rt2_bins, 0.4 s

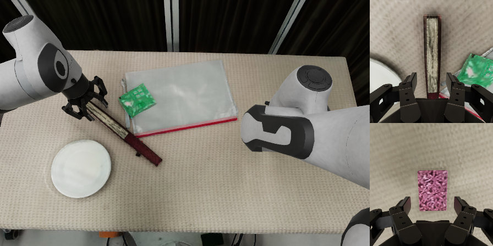R 471 -274 52, 0 0 -100, -95 31 0, 70. L 513 248 74, -19 -26 -95, 78 -62 1, 48. Camera 188 -16 860, 35 -1 -94, 3 -100 2

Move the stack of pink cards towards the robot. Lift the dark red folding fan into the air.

0 128 128 128 128 128 128 45 128 128 128 129 129 127 111
